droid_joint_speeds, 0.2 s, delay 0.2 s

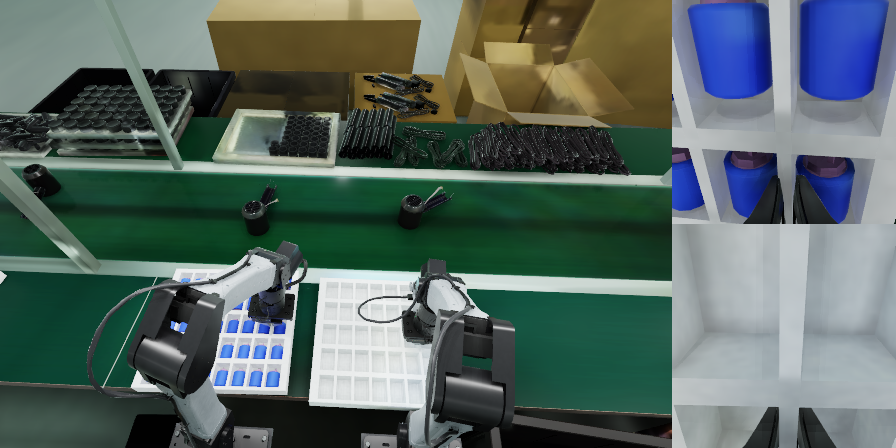R joints -8 93 49 -48 0 -9, 245 -236 27, -2 1 -100, 0 -100 -1, 10. L joints -19 99 61 -56 -7 -20, 267 130 46, -3 13 -99, 2 -99 -13, 9. Camera -89 -48 853, 65 3 -76, 5 -100 0

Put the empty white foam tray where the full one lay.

[-0.02, 0.00, 0.29, -0.29, -0.01, -0.01, 0.66, -0.22, 0.01, 0.48, -0.50, 0.00, -0.22, 0.81]
